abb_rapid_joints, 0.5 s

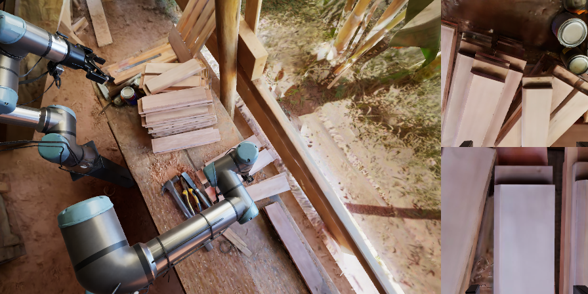R joints 91 -62 86 -114 -90 -3, 654 -169 109, -1 0 -100, -5 100 0, 81. L joints 73 -126 113 -103 -82 -16, 375 367 402, 46 1 -89, 0 100 0, 88. Camera 481 -303 1100, 15 27 -95, 87 -50 0
T_ROB_R: MoveAbsJ [90.7,-62.0,86.1,-113.8,-90.3,-2.6], vmax, fine, tool0;
T_ROB_R: g_MoveTo 80.8;
T_ROB_L: MoveAbsJ [72.6,-126.0,112.9,-103.3,-81.7,-15.7], vmax, fine, tool0;
T_ROB_L: g_MoveTo 87.6;

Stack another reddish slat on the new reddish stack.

T_ROB_R: MoveAbsJ [90.9,-54.0,81.8,-117.7,-90.4,-2.4], vmax, fine, tool0;
